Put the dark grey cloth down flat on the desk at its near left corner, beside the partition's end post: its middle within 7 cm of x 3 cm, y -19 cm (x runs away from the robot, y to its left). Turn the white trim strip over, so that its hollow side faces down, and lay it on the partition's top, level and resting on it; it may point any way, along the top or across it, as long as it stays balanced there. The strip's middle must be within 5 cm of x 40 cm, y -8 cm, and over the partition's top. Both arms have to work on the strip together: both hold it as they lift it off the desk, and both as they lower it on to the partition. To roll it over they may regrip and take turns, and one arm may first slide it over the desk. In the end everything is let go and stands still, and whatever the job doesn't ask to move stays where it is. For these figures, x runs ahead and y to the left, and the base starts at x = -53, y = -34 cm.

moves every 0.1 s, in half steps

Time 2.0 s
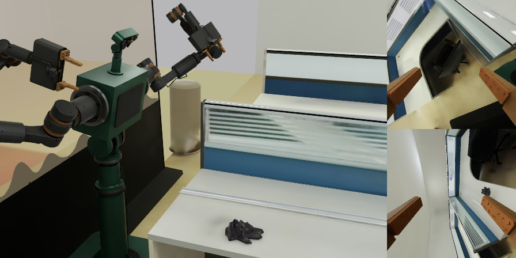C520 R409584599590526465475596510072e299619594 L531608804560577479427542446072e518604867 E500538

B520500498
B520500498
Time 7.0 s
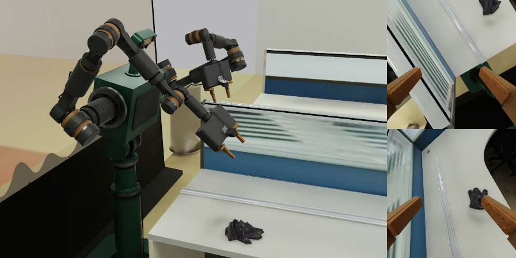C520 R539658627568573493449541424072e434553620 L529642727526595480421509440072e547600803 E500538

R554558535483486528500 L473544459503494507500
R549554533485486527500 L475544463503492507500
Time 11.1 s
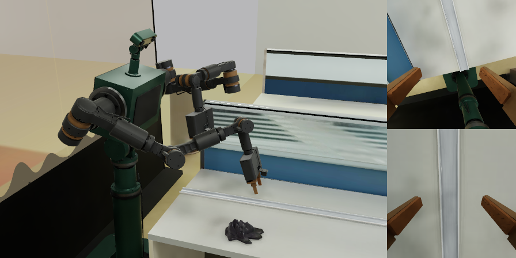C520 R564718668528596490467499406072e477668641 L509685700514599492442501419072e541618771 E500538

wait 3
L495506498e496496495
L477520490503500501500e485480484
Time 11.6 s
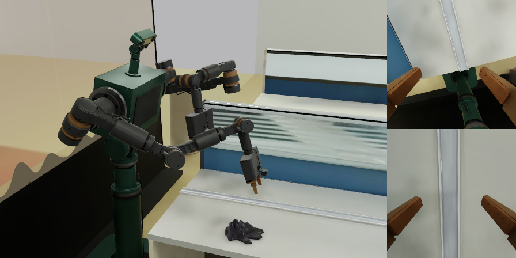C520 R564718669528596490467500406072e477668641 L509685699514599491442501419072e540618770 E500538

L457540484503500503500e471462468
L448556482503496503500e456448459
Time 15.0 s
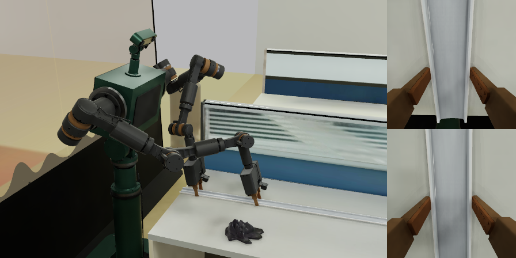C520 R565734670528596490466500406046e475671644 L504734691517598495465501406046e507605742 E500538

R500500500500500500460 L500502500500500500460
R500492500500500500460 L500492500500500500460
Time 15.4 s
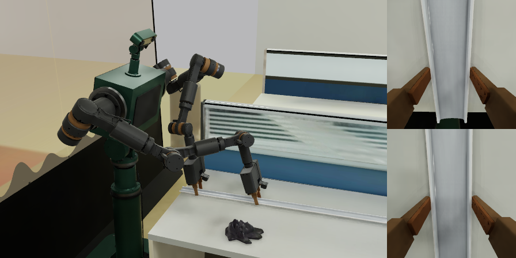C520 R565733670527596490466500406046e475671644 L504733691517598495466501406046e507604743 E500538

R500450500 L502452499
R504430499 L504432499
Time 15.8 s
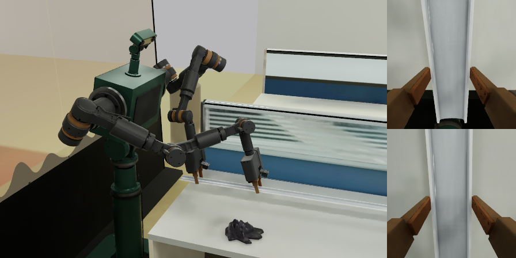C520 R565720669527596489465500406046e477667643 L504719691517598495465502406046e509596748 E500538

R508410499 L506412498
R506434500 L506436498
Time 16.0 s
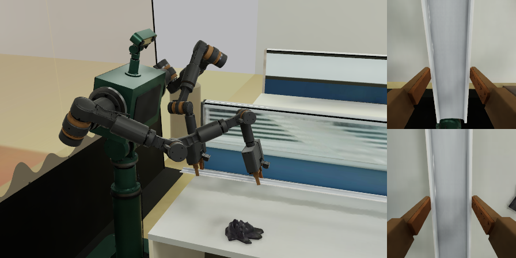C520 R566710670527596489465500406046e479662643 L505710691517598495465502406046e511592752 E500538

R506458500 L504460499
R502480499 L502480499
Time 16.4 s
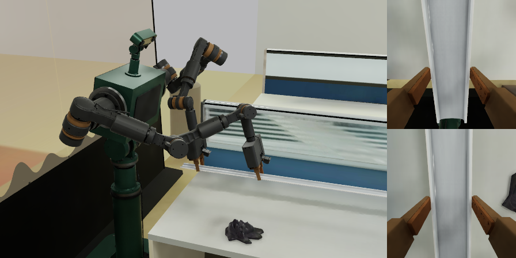C520 R566705669527596489465499406046e480659643 L505705691517598495465502406046e511589754 E500538

hold
hold
L501500502500500500527
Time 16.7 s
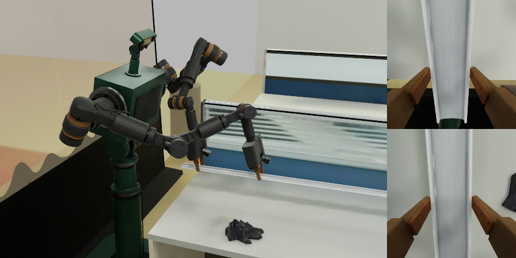C520 R566705669527596489465499406046e480659643 L505705691517598495465502406047e511589754 E500538

L501500502500500500527
L500500500500500500523
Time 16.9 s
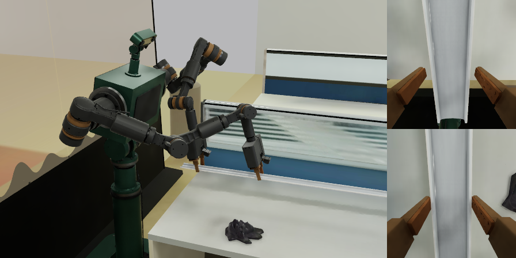C520 R566705669527596489465499406046e480659643 L505705691517598495465502406066e511589754 E500538

L500502500500500500512
hold
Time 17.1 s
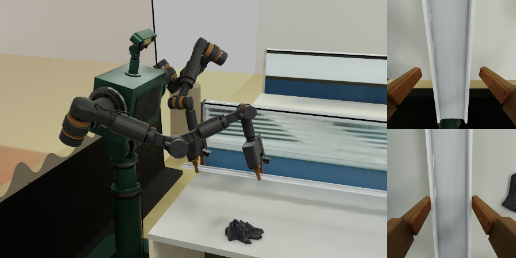C520 R566705669527596489465499406046e480659643 L505705691517598495465501406072e511589754 E500538

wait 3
R502494499 L502490499
R504488499 L506478498
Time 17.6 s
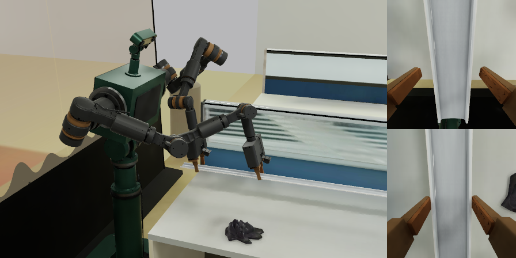C520 R566704669527596489465499406046e480658643 L505704691517598496465502406072e511589754 E500538

R507478497 L509458495
R511472496 L510442494
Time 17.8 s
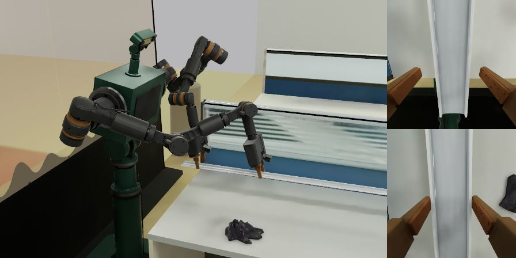C520 R567701669527596489465499406046e481655643 L506699691517598496465502406072e512587756 E500538

R513462495502500499490 L512420493496498501500
R515454494504500499490 L515402494
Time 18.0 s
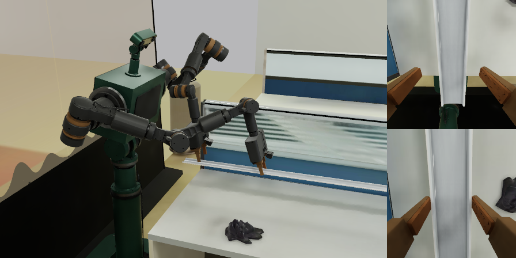C520 R569697668527596490465500406046e482652643 L508689690516599495466501406072e513584760 E500538

R519438495515500494490 L523386498486500503500
R522424496526500490490 L527378503479500506500
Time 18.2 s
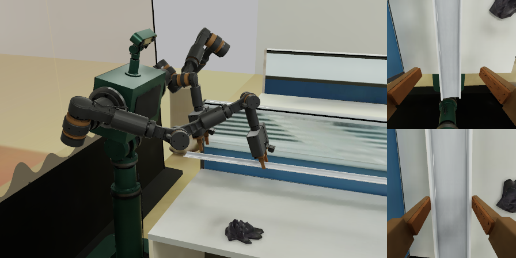C520 R570690669530595497466508406046e482650642 L510677690515598489466495406072e516579768 E500538

R523414493535500486490 L530386512471498509500
R522408496543500483490 L531400514464498512500
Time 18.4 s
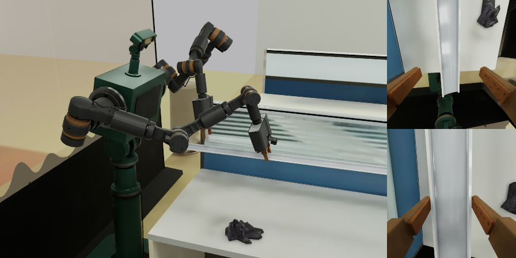C520 R572683669534594507466519408046e483650639 L512668691512598481466486407072e519575776 E500538

R520408497547500482490 L543410518460498513500
R516412498549500483490 L551414515461498515500
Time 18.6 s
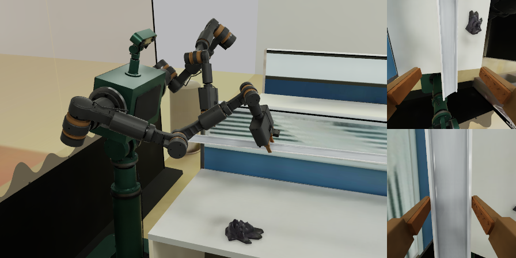C520 R575670669541587527469542414046e483652635 L517656692506593464468467411072e526574792 E500538

R515412501551500482490 L559416514461498515500
R514412503550500481490 L564420512461498515500
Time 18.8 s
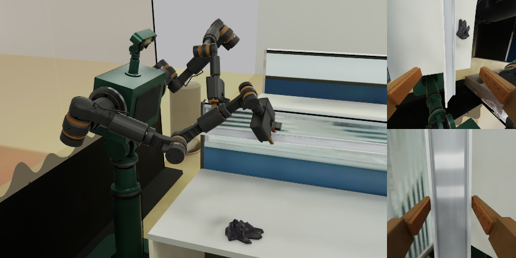C520 R577660670547577543473559424046e483654633 L523648694501587451471453417072e532576805 E500538

R511414506550498481490 L571424511460498513500
R510416509551498482490 L575424510458496512500
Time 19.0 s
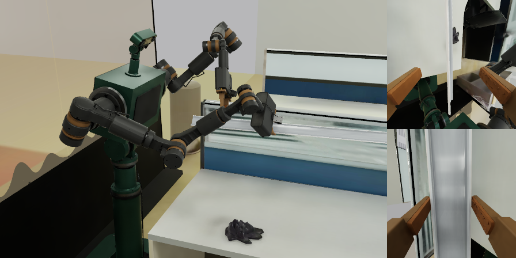C520 R578650670552564557478574437046e483656633 L531639694498578438473439425072e537581815 E500538

R508414510551500482490 L579426510458494512500
R507414512549500483490 L581428509459494511500
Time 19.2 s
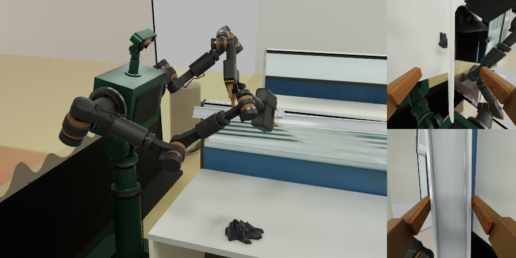C520 R579641671555548568483586452046e482658634 L539631695496567426477428435072e541588825 E500538

R506414515549498483490 L582430507459494511500
R505412518551498482490 L584430506459492511500
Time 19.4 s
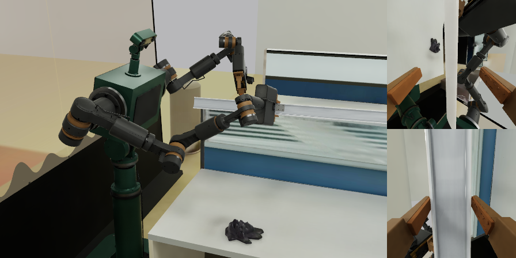C520 R579634672557536574488593465046e482659636 L545625695495558419480420444072e544593830 E500538

R503412518551498482490 L584430506461490511500
R503412520550498485490 L583430504461492511500
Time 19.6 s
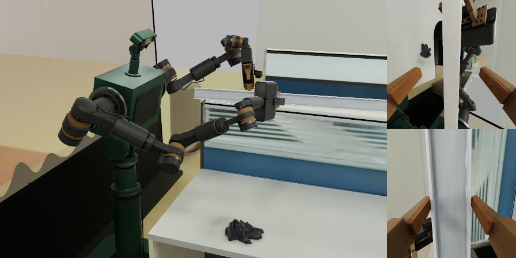C520 R580621675559512580496599488046e481660642 L556615696497542409486410459072e546601835 E500538

R502412521546498486490 L576432503464494512500
R500414523542498486490 L571438500466494513500
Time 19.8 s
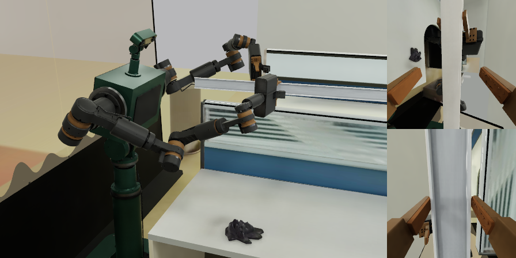C520 R580611677558496581501600504046e481659646 L564608696497529404490405471072e548607836 E500538

R501434519530500488490 L544454476476496509500
R499450515519500493490 L520470458485498506500
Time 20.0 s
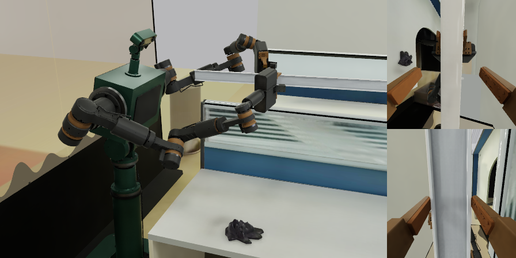C520 R580605679558486580505599514046e481658650 L569603693498521402494402479072e550611834 E500538

R499472509509500496490 L495488448494500502500
R500488504 L484500448
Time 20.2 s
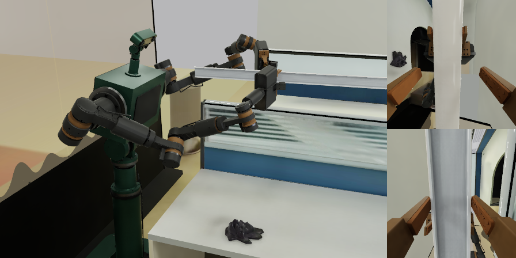C520 R580603680558483580505598517046e481658651 L568601689498519402495402482072e550610831 E500538

R501494502 L483506457
L489506466
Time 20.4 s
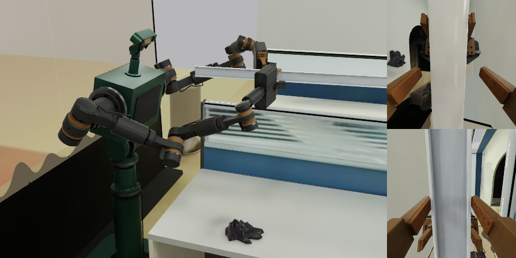C520 R580602680558483580506598517046e481657652 L566602685498519402495402481072e550609827 E500538

L493506477
L494504485
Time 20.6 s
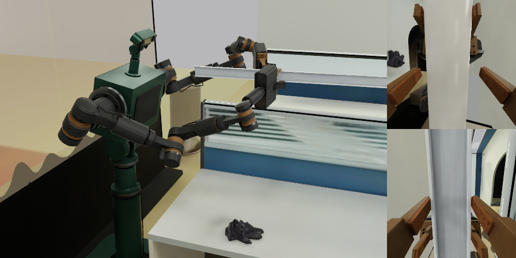C520 R580602680558483580506598517046e481657651 L565603682498519402494402481072e550608825 E500538

L497502493
hold
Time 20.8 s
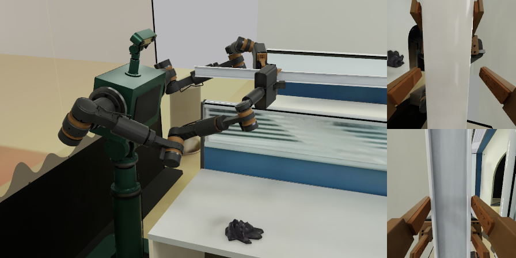C520 R580602680558483580506598517046e481657651 L565603681498519402494402481072e550608825 E500538

hold
hold
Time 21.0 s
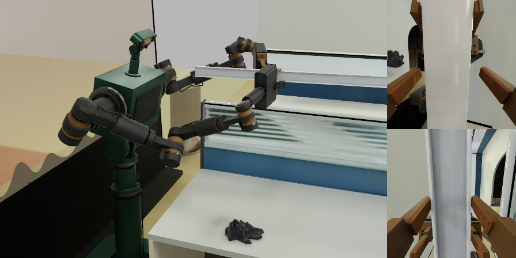C520 R580602680558483580506598517046e481657651 L565603681498519402494402481072e550608825 E500538

L501502502500500500460
L501504504500500500460
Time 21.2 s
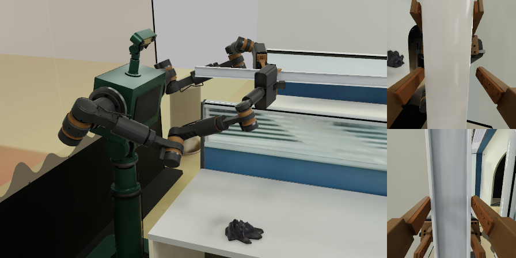C520 R580602680558483580506598517046e481657651 L565603681498519402494402481058e550608825 E500538

L501504502500500500460
L500504500500500500460
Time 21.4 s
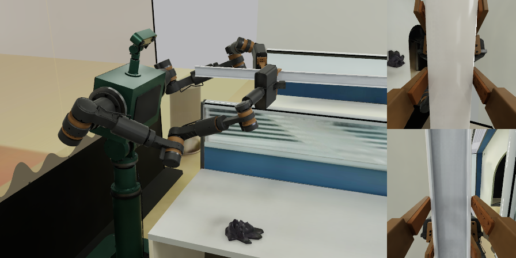C520 R580602680558483580506598517046e481657651 L565604681498520402494402481046e550608824 E500538

L500502500500500500460
L500500500500500500460
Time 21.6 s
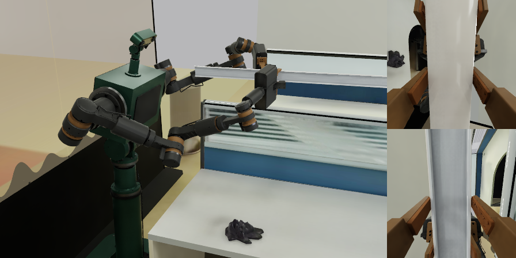C520 R580602680558483580506598517046e481657651 L565604681498519402494402481046e550608825 E500538

L500500500500500500460
hold
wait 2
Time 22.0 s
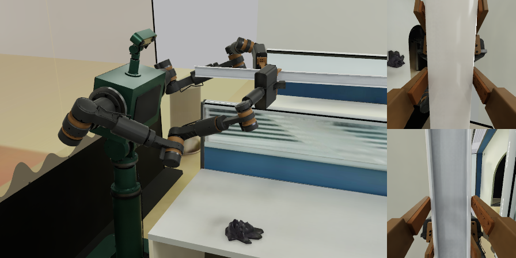C520 R580602680558483580506598517046e481657651 L565604681498519402494402481046e550608825 E500538

R500500500500500500527
R500502500500500500527
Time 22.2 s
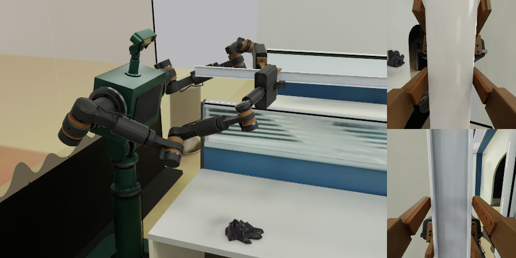C520 R580602680558483580506598517055e481657651 L565604681498520402495402480046e550608824 E500538

R499500498501500502523
R500500500501500502511
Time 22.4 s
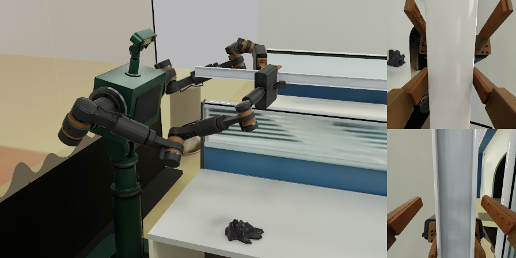C520 R580602680558483580506598517071e481657651 L565605681498520402495402480046e550608824 E500538

hold
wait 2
R503504497 L507502508
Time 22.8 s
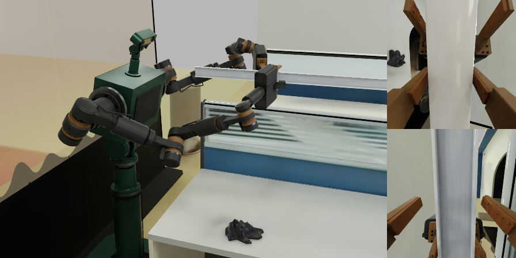C520 R580602680558483580506598517072e481657652 L565605681498520402495402480046e550608825 E500538

R509508495 L516504513
R504520481 L528510523
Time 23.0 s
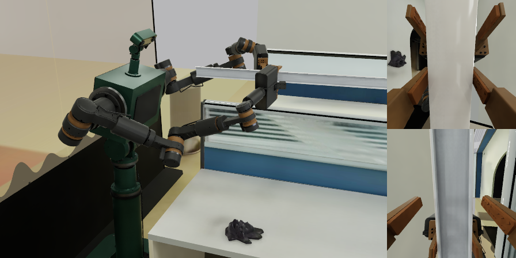C520 R581603680558483580506598517072e481657651 L567605683497520402494402480046e551610826 E500538

R493528471498500501500 L538514532
R477526490485500506500 L541520534509494496490
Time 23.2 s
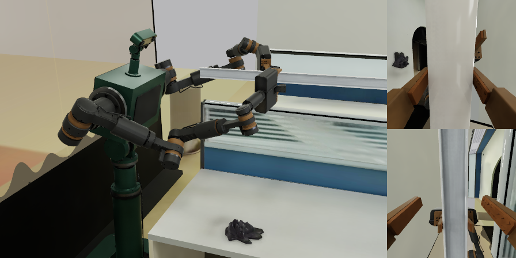C520 R580605677558483580506598517072e481659650 L570606686497520402494402480046e551613827 E500538

R462518513474498510500 L536526531521490494490
R449506530461498511500 L530524529531486490490
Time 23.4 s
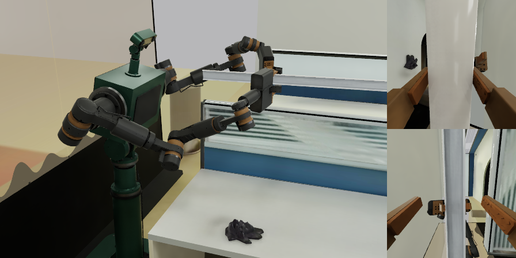C520 R576607678557493582502600508072e480660649 L574610689501528404493404472046e550610829 E500538

R443498541450500511500 L525526527537484490490
R439494541445498508500 L518524523542484488490
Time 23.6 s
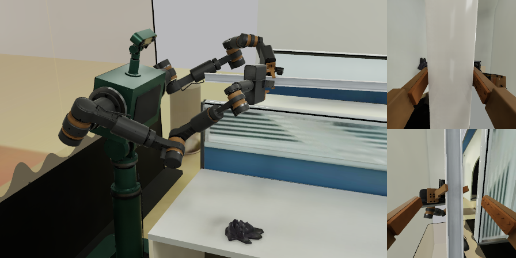C520 R570608683557510581497599489072e481657647 L577613693509541409493409459046e548602829 E500538

R436494535442498505500 L517526521543482490490
R439496530441498501500 L509526518544482492490
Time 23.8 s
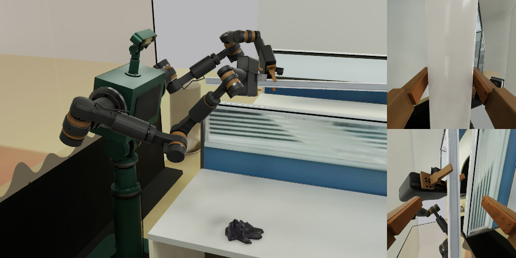C520 R562608688555534576495593463072e483650644 L579618696518559421494420440046e543591824 E500538

R440496527441496497500 L507528519545482494490
R443500524440496493500 L505528518547482493490
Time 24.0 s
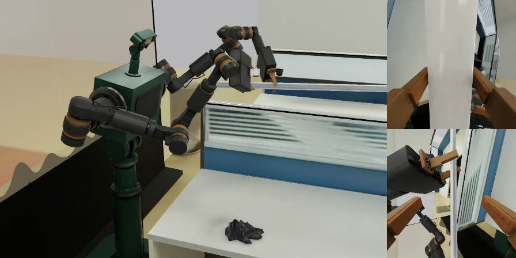C520 R555608691554549568496582443072e484643643 L580621699524571434497432427046e539584818 E500538

R445502523439496491500 L502530516547482495490
R450506521439494487500 L498532516547480499490
